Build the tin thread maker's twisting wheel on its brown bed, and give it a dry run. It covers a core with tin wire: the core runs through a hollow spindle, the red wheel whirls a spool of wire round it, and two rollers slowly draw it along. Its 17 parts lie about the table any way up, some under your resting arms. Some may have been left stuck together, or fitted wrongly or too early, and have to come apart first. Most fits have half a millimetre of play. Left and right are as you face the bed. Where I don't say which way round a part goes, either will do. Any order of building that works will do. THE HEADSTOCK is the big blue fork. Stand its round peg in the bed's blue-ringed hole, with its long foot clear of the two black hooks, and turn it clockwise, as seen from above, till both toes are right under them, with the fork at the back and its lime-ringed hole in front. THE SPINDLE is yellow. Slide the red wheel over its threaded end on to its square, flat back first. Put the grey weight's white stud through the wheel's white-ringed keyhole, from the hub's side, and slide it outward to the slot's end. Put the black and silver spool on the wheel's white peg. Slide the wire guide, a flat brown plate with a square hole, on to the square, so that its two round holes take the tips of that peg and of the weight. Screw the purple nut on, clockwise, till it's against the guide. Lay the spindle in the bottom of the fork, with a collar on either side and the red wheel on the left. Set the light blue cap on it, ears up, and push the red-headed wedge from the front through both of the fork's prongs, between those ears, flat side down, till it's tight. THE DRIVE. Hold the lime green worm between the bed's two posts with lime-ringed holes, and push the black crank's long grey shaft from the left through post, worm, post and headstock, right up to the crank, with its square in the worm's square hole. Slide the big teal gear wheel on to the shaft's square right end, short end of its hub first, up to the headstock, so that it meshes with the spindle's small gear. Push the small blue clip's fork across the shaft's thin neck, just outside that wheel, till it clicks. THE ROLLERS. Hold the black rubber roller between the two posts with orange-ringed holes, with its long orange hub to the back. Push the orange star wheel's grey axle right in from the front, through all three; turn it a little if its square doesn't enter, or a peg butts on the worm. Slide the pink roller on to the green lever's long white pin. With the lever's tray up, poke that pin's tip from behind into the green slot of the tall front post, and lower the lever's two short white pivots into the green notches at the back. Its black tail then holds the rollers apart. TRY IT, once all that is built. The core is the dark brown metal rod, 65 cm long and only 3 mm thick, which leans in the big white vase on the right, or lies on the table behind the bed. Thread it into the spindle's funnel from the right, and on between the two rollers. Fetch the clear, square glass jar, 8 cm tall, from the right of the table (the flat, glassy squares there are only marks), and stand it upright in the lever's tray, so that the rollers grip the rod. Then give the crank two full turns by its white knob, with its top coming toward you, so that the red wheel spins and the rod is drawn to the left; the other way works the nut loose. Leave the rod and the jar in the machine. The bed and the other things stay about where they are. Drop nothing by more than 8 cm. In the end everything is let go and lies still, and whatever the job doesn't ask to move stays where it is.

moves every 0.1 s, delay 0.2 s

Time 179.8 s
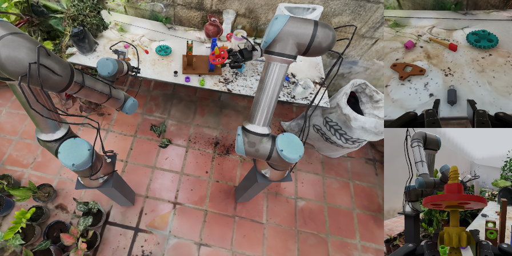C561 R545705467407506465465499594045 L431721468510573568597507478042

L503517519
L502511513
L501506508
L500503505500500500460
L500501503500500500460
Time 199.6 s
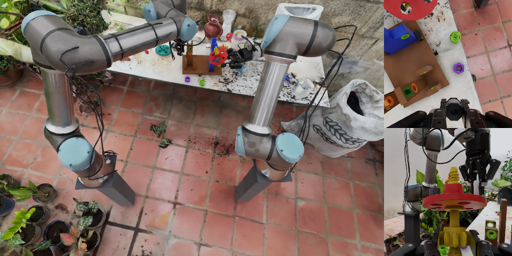C561 R545705467407506465465499594045 L498689470504600504452506413024

L577443502510527486490
L585465502512531484490
L590483503513534482490
L580505503512529484490
L569522503510524487490
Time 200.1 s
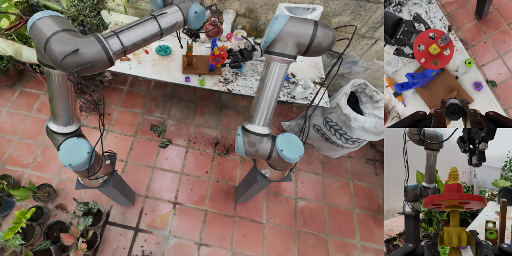C561 R545705467407506465465499594045 L520672471520597511432522430024

L550529503507516491490
L535533503504510495490
L521525502502505497490
L512517501
L507510500
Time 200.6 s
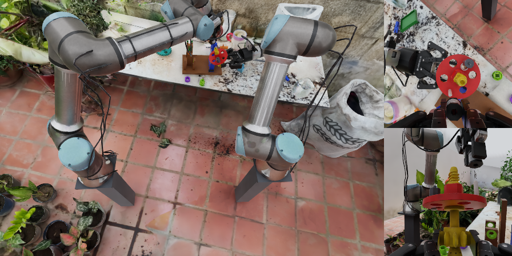C561 R545705467407506465465499594045 L537678473533593514423535447024

L504506500
L503503500
L502502500
hold
hold
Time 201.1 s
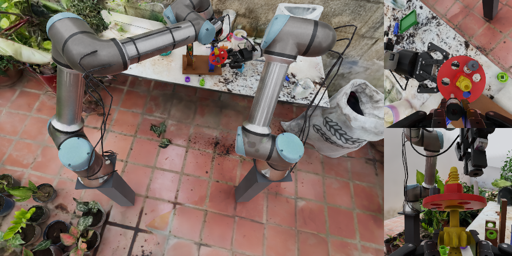C561 R545705467407506465465499594045 L538681473534593514423536448024

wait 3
L500503500
L501506500500500498490
L502508500
L503508501
L502507501
L502506502
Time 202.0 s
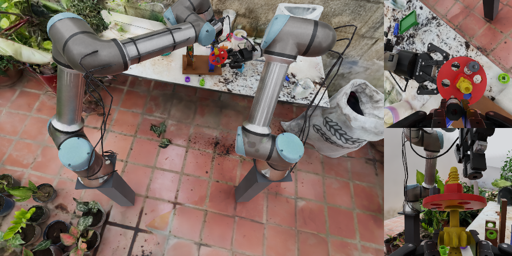C561 R545705467407506465465499594045 L539682472535593514423537448024

L501506502
L502506502
L502509502
L503511502
L504513502
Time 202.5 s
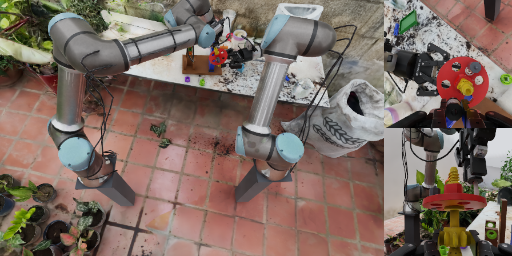C561 R545705467407506465465499594045 L540684473536592514423538448024

L505514502
L505513502
L504512502
L503510502
L503508502
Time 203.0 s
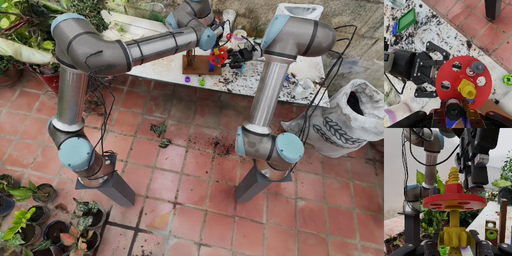C561 R545705467407506465465499594045 L541688473536592514423538448024

L502506501
L501504501
L501502500
hold
hold
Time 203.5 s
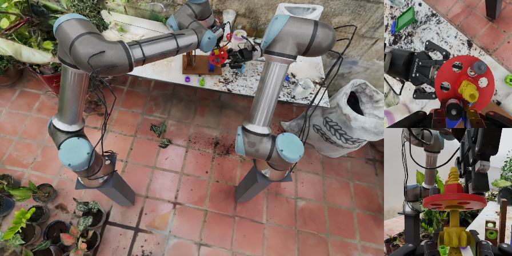C561 R545705467407506465465499594045 L542690474536592514423538448024

hold
L500500500500500500514
L500500500500500500514
L500500500500500500514
L500500500500500500514
L500500500500500500507
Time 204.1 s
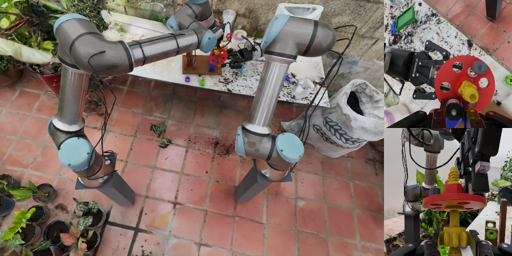C561 R545705467407506465465499594045 L542690474536592514423538448030

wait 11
L497492499
L494485498
L483473497499500501533
L473461497499499501533
L453471503499496503533
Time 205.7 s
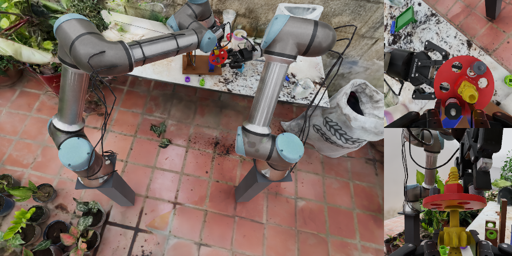C561 R545705467407506465465499594045 L541689473535593513423537448038

L436485508498493504533
L422500512497491506516
L412512515496490507500
L408517516496489508500
L406519516496489508500
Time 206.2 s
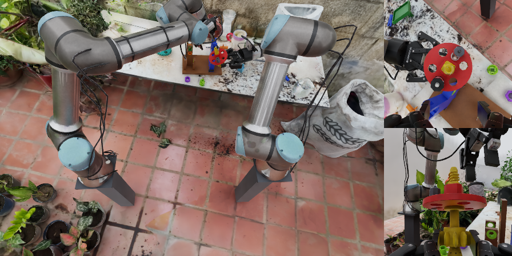C561 R545705467407506465465499594045 L524684475531594513425533443071

L405520516496489508500
L405521516496489508500
L405521517496489508500
L405521517496488508500
L405521517496488508500
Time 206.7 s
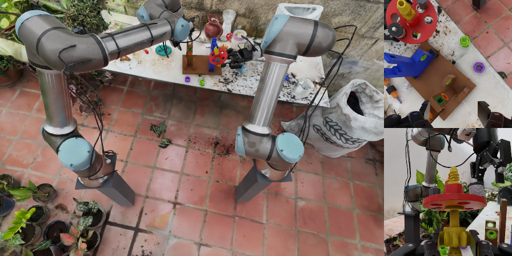C561 R545705467407506465465499594045 L496691480521597512430524433071

L405521517496488508500
L405522516496488508500
L405522516496489508500
L405522516496489508500
L405521516495489508500
